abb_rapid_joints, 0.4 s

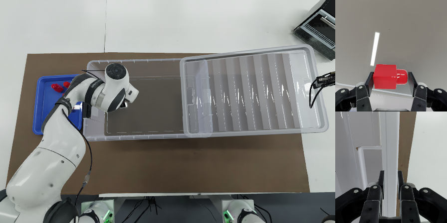R joints -15 19 -3 -79 -6 101 -18, 640 -630 259, 0 -12 -99, 4 -99 12, 21. L joints -18 32 -3 -91 15 116 49, 646 264 27, -5 24 -97, -96 -27 -1, 64. Camera 427 10 879, 17 -1 -99, -1 -100 1
T_ROB_R: MoveAbsJ [-15.3,19.1,-3.5,-78.8,-6.0,101.0,-17.8], vmax, fine, tool0;
T_ROB_R: g_MoveTo 20.6;
T_ROB_L: MoveAbsJ [-18.3,31.5,-3.2,-91.2,15.1,116.2,49.3], vmax, fine, tool0;
T_ROB_L: g_MoveTo 64.4;

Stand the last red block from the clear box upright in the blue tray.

T_ROB_R: g_MoveTo 0.0;
T_ROB_L: MoveAbsJ [-18.3,31.5,-3.4,-91.2,12.8,116.4,49.9], vmax, fine, tool0;
T_ROB_L: g_MoveTo 80.5;
